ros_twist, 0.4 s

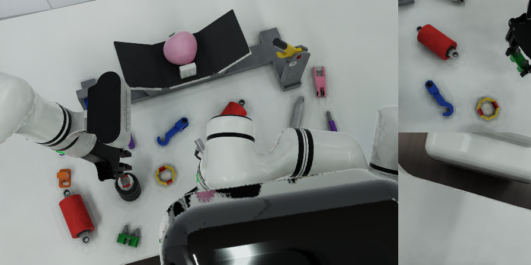R 234 2 51, 10 4 -99, -31 95 0, 38. L 307 129 121, -1 -34 -94, -98 18 -6, 17. Camera 16 71 922, 36 -9 -93, -24 -97 0

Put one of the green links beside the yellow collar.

right_twist: {linear: {x: 0.026, y: 0.067, z: -0.018}, angular: {x: 0.00, y: -0.03, z: -0.52}}
right_gripper: {position: 0.000}
left_twist: {linear: {x: 0.000, y: 0.000, z: 0.000}, angular: {x: 0.00, y: 0.00, z: 0.00}}
left_gripper: {position: 0.017}
